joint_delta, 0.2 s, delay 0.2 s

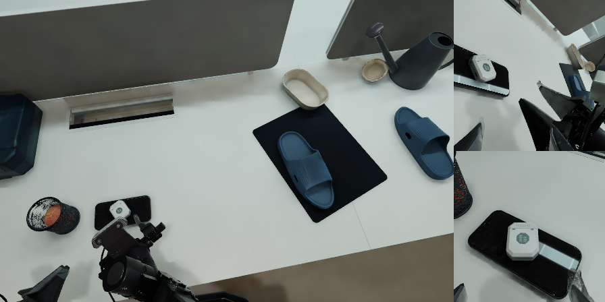R joints 59 106 60 15 23 11, 318 92 108, 73 48 -49, 56 -83 1, 65. L joints -8 23 16 -11 23 -45, 237 202 170, 81 -49 -33, -9 -65 76, 49. Camera 209 -153 761, 41 -6 -91, -13 -99 0

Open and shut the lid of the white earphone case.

done
